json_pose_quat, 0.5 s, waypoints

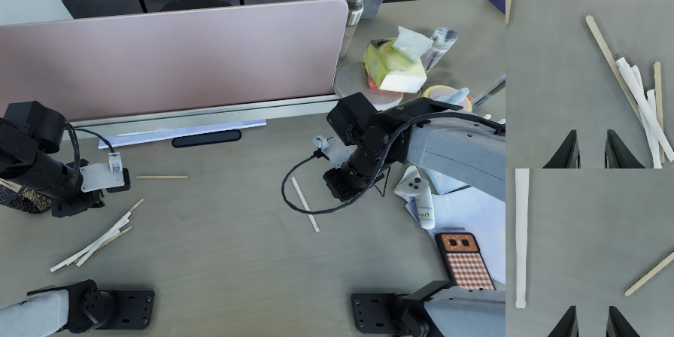R 243 -196 75, 1 0 -100, 50 -87 0, 19. L 214 347 81, 3 1 -100, -92 -39 -3, 19. Camera 60 -3 554, 44 1 -90, 1 -100 -1
{"right": {"position": [0.243, -0.196, 0.075], "rotation": [0.001, -0.966, -0.258, -0.004], "gripper": 0.019}, "left": {"position": [0.214, 0.347, 0.081], "rotation": [0.014, -0.835, 0.550, -0.008], "gripper": 0.019}}

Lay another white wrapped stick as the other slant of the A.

{"right": {"position": [0.331, -0.323, 0.057], "rotation": [-0.001, -0.849, -0.528, 0.005], "gripper": 0.020}, "left": {"position": [0.097, 0.389, 0.056], "rotation": [0.000, -0.945, 0.327, 0.003], "gripper": 0.020}}
